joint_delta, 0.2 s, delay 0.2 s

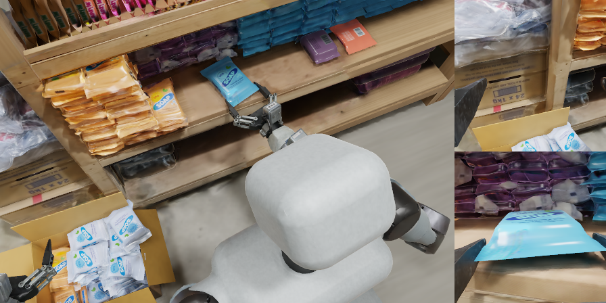R joints -80 56 12 141 24 -14 30, 464 -151 593, 99 13 8, 13 -99 -1, 100. L joints 129 -53 -124 -119 -67 32 56, 300 455 686, 89 -37 -26, -39 -92 -2, 101. Camera -57 180 1458, 39 -22 -90, -49 -87 0

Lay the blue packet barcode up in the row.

R560519509504554394509459
